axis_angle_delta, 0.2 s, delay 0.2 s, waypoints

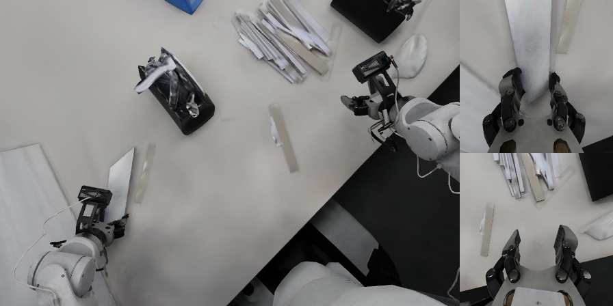R 272 -436 115, 59 -16 -79, -26 -97 0, 73. L 490 245 26, 20 -24 -95, -81 -59 -2, 50. Camera 350 -67 853, 5 -5 -100, -70 -71 0

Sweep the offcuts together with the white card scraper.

right position: 0.0 0.0 0.0; rotation: 0.43 0.89 0.17 0.1; gripper: 7.2
left position: 0.4 0.2 -1.2; rotation: 0.01 -0.45 0.89 0.3; gripper: 4.4
